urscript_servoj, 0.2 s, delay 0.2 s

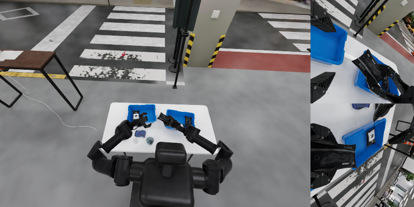R joints -42 -46 65 -106 -25 24 4, 561 -20 161, 64 60 -49, 77 -43 47, 56. L joints -23 56 -32 -119 13 37 -23, 540 152 188, 67 -47 -58, -74 -46 -49, 98. Camera -122 71 1285, 62 2 -79, 8 -100 3
servoj([-0.7384, -0.7981, 1.1280, -1.8434, -0.4313, 0.4218, 0.0715]) # right
rq_move(124) # right
servoj([-0.4026, 0.9693, -0.5672, -2.0748, 0.2309, 0.6528, -0.4050]) # left
rq_move(24) # left

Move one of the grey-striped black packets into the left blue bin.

servoj([-0.8553, -0.8151, 1.2204, -1.7266, -0.1508, 0.1052, 0.3936]) # right
rq_move(220) # right
servoj([-0.5669, 0.9956, -0.7447, -2.0180, 0.0117, 0.3403, -0.6409]) # left
rq_move(22) # left
